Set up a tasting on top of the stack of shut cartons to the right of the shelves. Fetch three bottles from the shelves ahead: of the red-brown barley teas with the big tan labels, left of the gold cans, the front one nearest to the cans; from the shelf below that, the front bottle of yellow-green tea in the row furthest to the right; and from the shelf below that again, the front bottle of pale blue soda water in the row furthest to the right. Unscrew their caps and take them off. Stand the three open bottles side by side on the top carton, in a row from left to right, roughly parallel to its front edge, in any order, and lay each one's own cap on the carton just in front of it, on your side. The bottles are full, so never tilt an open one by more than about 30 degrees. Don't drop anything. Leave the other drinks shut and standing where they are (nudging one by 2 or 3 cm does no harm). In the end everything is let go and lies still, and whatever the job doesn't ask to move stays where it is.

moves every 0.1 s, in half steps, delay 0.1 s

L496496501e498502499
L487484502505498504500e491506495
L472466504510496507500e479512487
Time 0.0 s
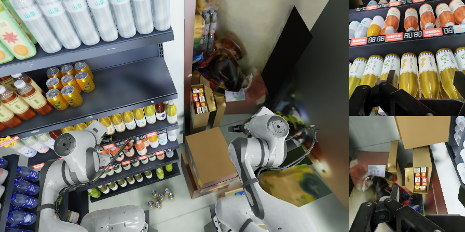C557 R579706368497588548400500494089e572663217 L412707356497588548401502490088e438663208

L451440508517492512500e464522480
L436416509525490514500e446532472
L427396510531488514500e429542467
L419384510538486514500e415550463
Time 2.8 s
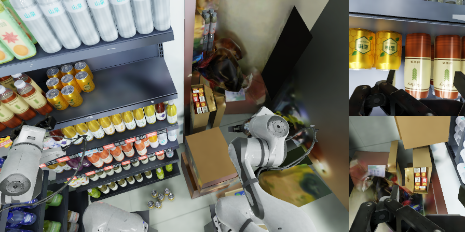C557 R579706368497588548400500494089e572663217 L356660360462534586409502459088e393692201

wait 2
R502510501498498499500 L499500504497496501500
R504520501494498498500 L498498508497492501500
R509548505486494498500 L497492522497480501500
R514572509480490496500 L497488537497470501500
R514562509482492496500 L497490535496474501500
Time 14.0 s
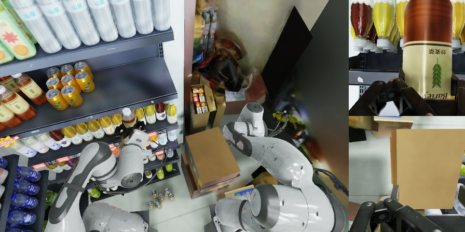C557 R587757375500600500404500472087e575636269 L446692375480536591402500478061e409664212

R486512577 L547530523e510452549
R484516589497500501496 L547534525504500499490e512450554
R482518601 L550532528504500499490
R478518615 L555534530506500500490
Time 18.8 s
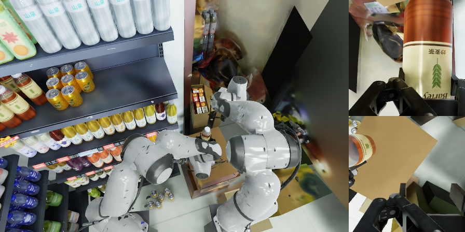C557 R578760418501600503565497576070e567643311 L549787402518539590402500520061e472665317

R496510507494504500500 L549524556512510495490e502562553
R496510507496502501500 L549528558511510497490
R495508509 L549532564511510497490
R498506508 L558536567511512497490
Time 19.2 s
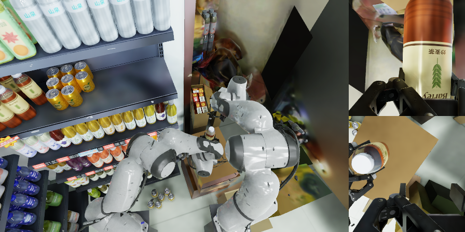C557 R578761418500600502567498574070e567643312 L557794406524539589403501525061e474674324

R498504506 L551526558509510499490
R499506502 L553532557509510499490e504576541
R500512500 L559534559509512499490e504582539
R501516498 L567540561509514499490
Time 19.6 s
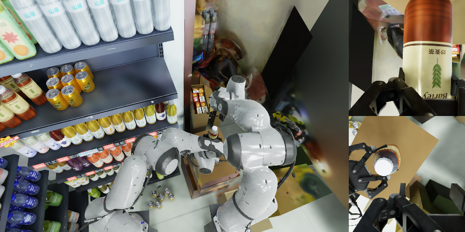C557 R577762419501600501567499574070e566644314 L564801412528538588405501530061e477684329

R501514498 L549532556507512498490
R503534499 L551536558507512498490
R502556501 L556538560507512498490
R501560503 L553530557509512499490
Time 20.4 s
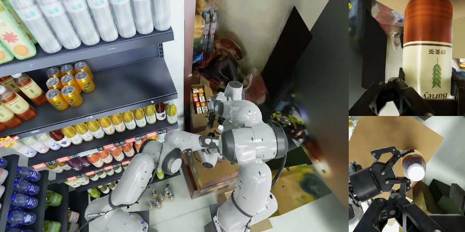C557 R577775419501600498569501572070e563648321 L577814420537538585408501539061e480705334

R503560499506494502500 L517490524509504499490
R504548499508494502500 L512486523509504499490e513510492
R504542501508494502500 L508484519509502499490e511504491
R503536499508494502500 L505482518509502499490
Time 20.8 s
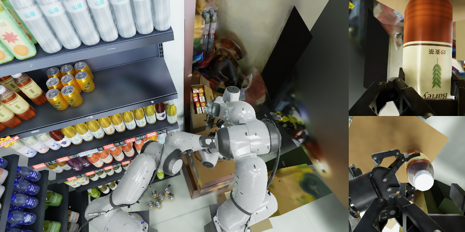C557 R577785419501600497569501572070e561652326 L579815421538538584409501541061e481708334

R503530499508494502500 L503484518509502499490
R503526499508494502500 L501486517507500498490
R503516499508494502500 L500490513
R503516499508494502500 L500494506
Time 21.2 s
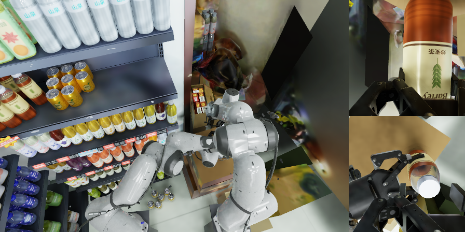C557 R577790419501600498569501572070e561654329 L580814423539536585409500541061e482708333

R501516498508494502500
R501518498508494502500
R501518498506494502500
R503514499506494502500
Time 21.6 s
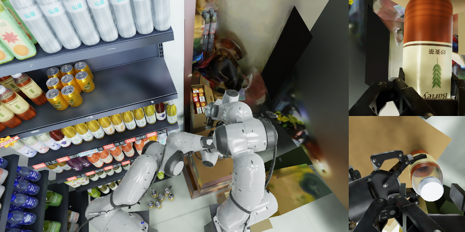C557 R577792419501600498569501572070e561655330 L580813424539535585409500542061e482708333

R503508499508494502500
R502504501508494502500
R502500501508494502500
R502500501508494502500
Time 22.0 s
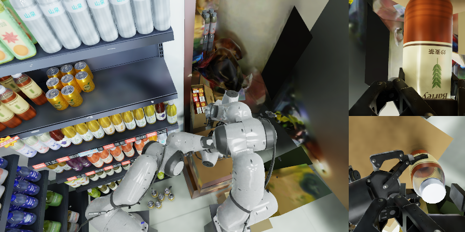C557 R577793419501600497569501573070e561656331 L580813424539534585409500541061e482708333

R502500501508494502500
R501500496506496502500
R501498492
R498496493
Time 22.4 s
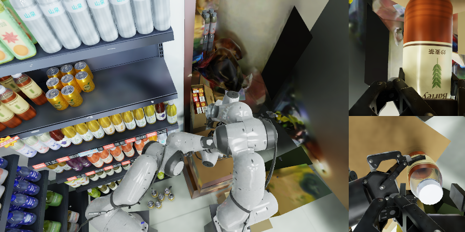C557 R578794420501600500567500574070e561656331 L580813424539534586409500541061e482708333

R495492494
R497492495
R497492497
R499494497
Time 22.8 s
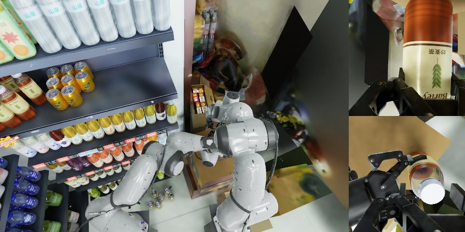C557 R578793419500600501567499574070e562655330 L580813424539534586409500541061e482708333

hold
hold
hold
hold
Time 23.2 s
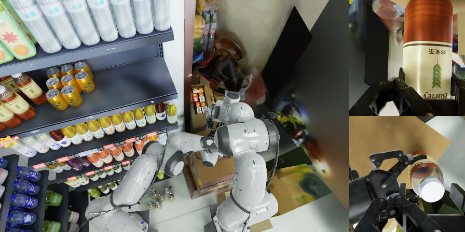C557 R577793419500600501567499574070e562654329 L580814424539534586409500541061e482708333

R507504504
R512504508
R512504508
R510504507
R508504509498500499460
R504504508498498499460
R504504508498498499460
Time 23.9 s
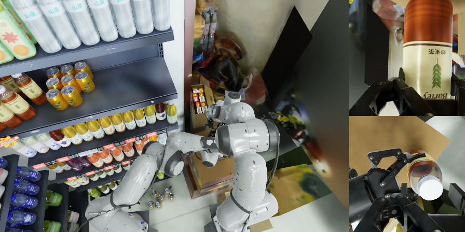C557 R579793419500600501567499574062e562654329 L580814424539534586409500541061e482708333

R504504508498500499460
R504504508498500499460
R502504507498500499464
R502504507498500499465
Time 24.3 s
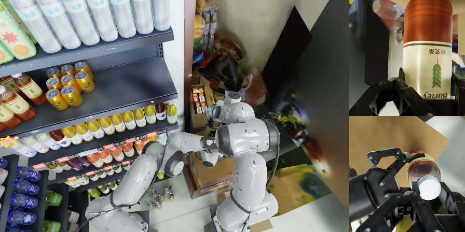C557 R579793419500600501567499574035e562654330 L580814424539534586409500541061e482708333

R502504507498500499465
R502504507501500498465
R503504505
R503504503
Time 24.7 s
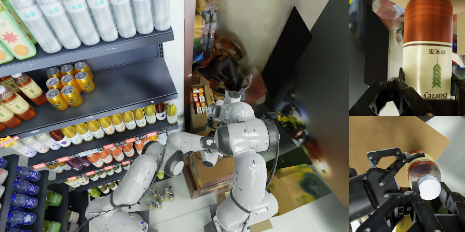C557 R579793419500600500567500574035e562655330 L580814424539534586409500541061e482708333

R503504503
R503504503
R503502503501452498490
R503502503501406498490
R503500503501370498490
R504500501501352498490 L503496499
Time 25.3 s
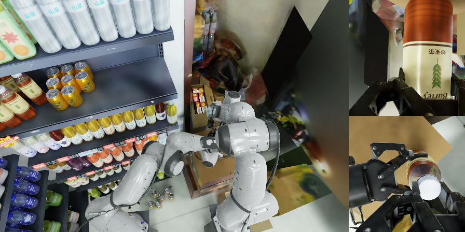C557 R579793420499600500545500589035e563655330 L580814424538534586409500541061e482708333

R504498499503346499490 L504496499
R504496499503342499490 L504494501
R503494497503340499490 L504494501
R501494496503340499490 L503494503
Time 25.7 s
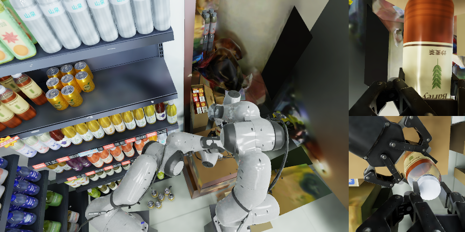C557 R580793421498600500468500595035e568655331 L580814423539535585409500541061e482708333

R500492494503342499490 L501494503
R500492494503340499490 L501494504
R499496489503340499490 L501494504
R500500487503340497490 L501494504
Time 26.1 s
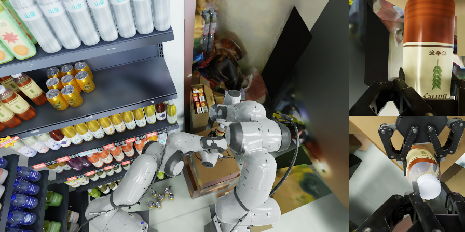C557 R580792423498600500409498541035e573655330 L580814423539535585409501541061e482708333

R500496485501386496490 L501504504
R502490486501434496490 L501514504
R501482484501468496490 L499520504
R501476484501484496490 L499524504
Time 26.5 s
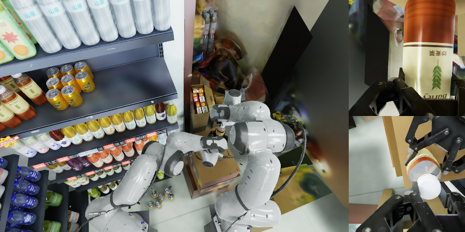C557 R580792423497600499401497489035e576655330 L580814423539535585409501541061e482708333

R501470484499490496490 L499528504
R501466484499492496490 L499532502
R502464482499494496490 L497538501e513528494
R500462481499494496490 L496538499e513528494
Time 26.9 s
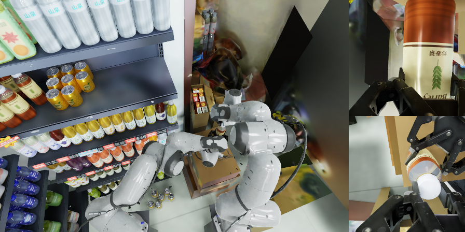C557 R580790424497600500401497485035e576654329 L580813424539534585409501541061e482708333

R500460481499496496490 L496540499
R498464480499496496490 L496540499
R498470479 L496538499
R498476479 L494540500
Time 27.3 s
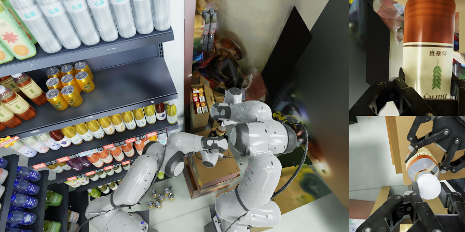C557 R580788424497600500401497484035e576653328 L581813424539534586409499542061e483708332

R500480479 L494540500
R500482479 L494538500
R500482479 L498528499
R500482479 L500516500
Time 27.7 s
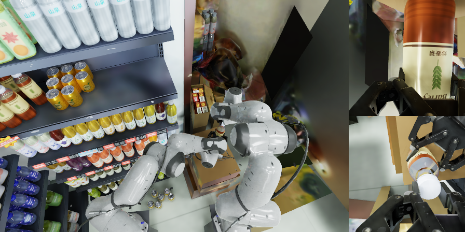C557 R580787424498600500401498484035e576653327 L580817424539534586409500541061e483710332

R500486481 L502506501
R499492485 L499506497
R499498491 L499506497
L497506497
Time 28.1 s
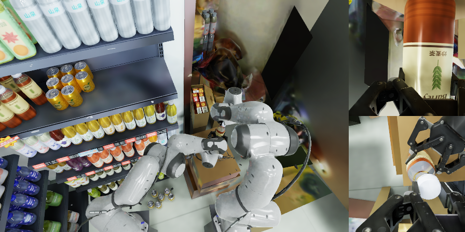C557 R580785422499600499402499482035e576651325 L580817424539533586409500541061e484712332

L497506497
R501504504 L497506497
R500502506 L497506497
R500502506 L497506495
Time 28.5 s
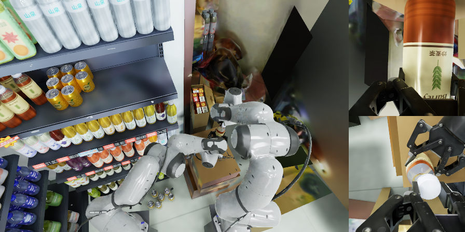C557 R580785421499600499402499482035e576651325 L580817424539534586409500541061e484712332

R500502506 L497506495
R500502506 L497506495
R500502506 L497506495
R500502506 L497506495
R500502506 L497506497
R500502506 L497506497
R500502506 L497506497
R500502506 L497506497
R500502506 L497506497
R500504506 L497506497
R499504504 L497506497
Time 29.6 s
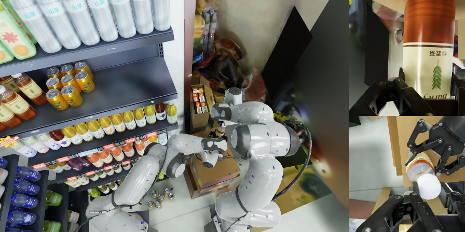C557 R580785421499600499401499483035e576651325 L580817424539534586409500541061e484712332

R499504502 L497506497
L497506497
L497506497
L497506497
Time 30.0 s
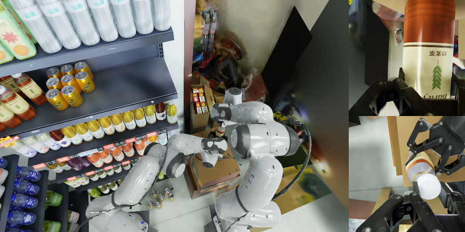C557 R580785421499600499401499483035e576651325 L580817424539534586409500541061e484712332

L497506497498500499527
L497506497498500499527
L497506497498500499527
L497500501500500500520
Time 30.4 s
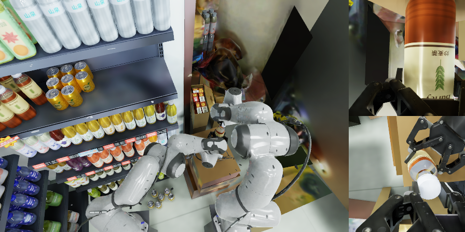C557 R580785421499600500401499483035e576651325 L580818423539535585409501542073e484712332

L497494503502500501511
L499492504
L499492504
L499492504
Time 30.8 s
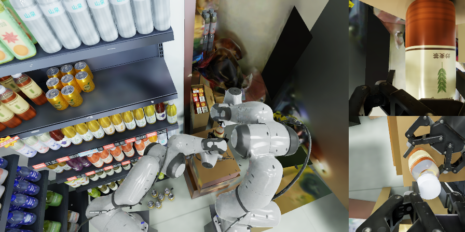C557 R580785421499600500401499483035e576651325 L580819423539535585409501542088e484712332

L499492504
L499492504
L501492503
L501492503
L502494501
L497494491
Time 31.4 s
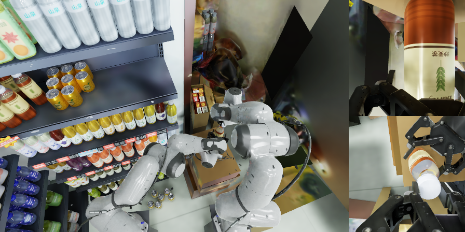C557 R580785421499600500401499483035e576651325 L580818424539535585409501541088e483712332

L492496479
L478494451
L469490427
L471488428
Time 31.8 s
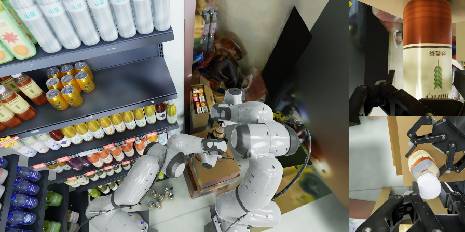C557 R580785421499600500401499483035e576651325 L578818422538534586409500541088e483710332

L462482423499500497500
L450476421499498497500
L441476416499496497500
R502500492 L423474427499490497500e469422499
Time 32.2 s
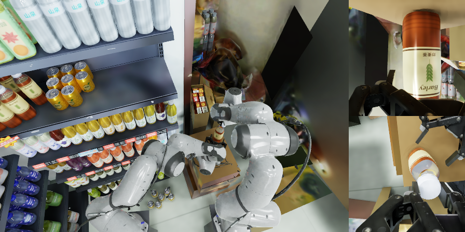C557 R580785421499600500401499483035e576651325 L574818412538535586408500540088e483701331

R503500484 L407474443499484497500e463428503
R505500477502500501490 L394476456499478497500
R505500477 L414482473498482499500
R510500455504500501490 L416480475498480499500
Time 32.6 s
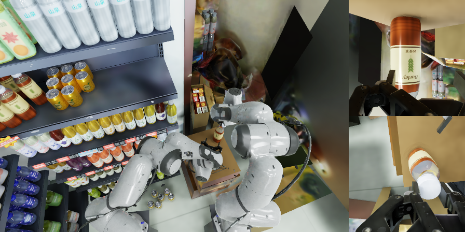C557 R580786421499600500401499483035e576651325 L562815405533533588406500535088e479693331

R514498435506500502490 L414480475496478499500e462458509
R518496418508498502490 L405478470497474497500e457460511
R512492428506498502490 L426484476497480497500
R510508428506496502490 L421484479498478499500
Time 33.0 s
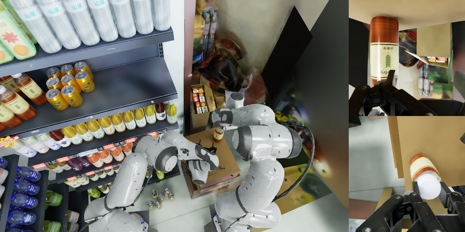C557 R583787415499600502401500484035e576649322 L551814402524533591403500526088e475689332

R509528427508496502490 L414484481498472499500
R510546421507496504490 L406482478499468497500e462476509
R510568436505496504490 L410480480499466497500e460482514
R507580458 L413482485497466497500
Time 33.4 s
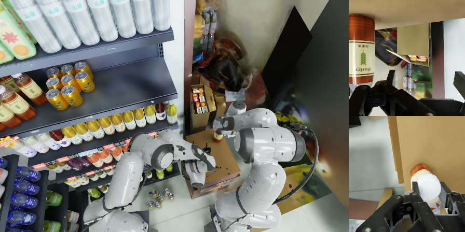C557 R584792406499600505401500484035e577647320 L539812400512533594401500513088e471686333

R502590480 L413486491496464499500
R502576494 L435488494498472499500
R504582501 L446488493498472499500e472502514
R506588506502498501490 L447488494499470497500e472508516
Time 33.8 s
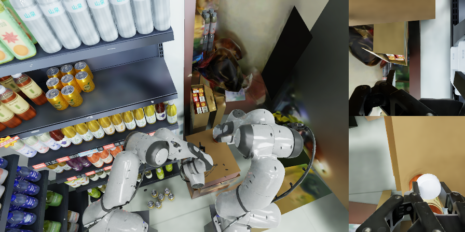C557 R584803402498600506401499484035e578651325 L527811400498533594400500498088e466685335

R507596511 L443492494499466497500
R506582513 L453502497496472499500
R506586514 L453508497496472499500
R507590517 L449510496496468499500e476528522
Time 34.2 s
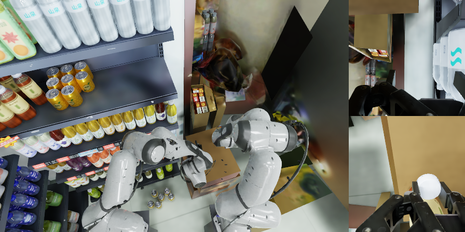C557 R583815401497600507401498484035e580658333 L519808400486533593401501484088e463684337

R509592518 L447510496496466499500e473532525
R510582516 L457512497496470499500
R510576514 L461514498496472499500
R511564512 L467514498496476499500
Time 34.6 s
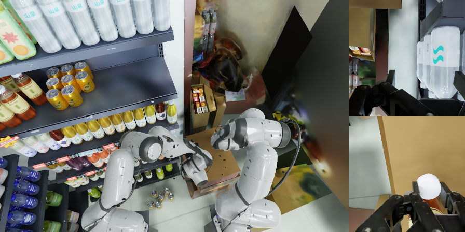C557 R583826402497600507401498484035e581666341 L511807401474532591404501472088e460686339

R511556512 L473512498496478499500e481532521
R512548510 L480512498496480499500e478534522
R512540510 L482514498494480498500
R512532508 L484518499494482498500
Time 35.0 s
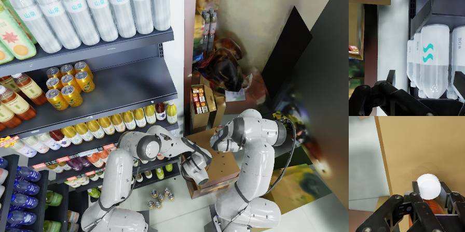C557 R583833403496600507401498485035e581672345 L507806401467532589407501465088e457688340

R512528508 L487516500494484498500
R513526506 L490514499496486501500e482534517
R513528506 L492512498496486501500e479536519
R511528504 L492514498496488501500
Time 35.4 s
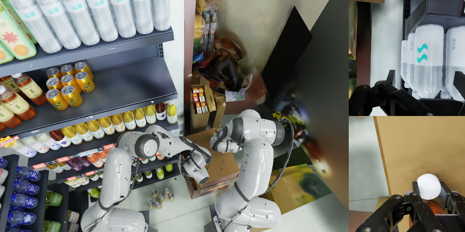C557 R583837403496600507401498485035e581675347 L505807401462532587408502460088e455689342

R511524504 L494516500494490500500
R511518504 L499516502496492501500
R513514506 L503512503496494501500e490526512
R513510506 L506512502496496501500e493524510
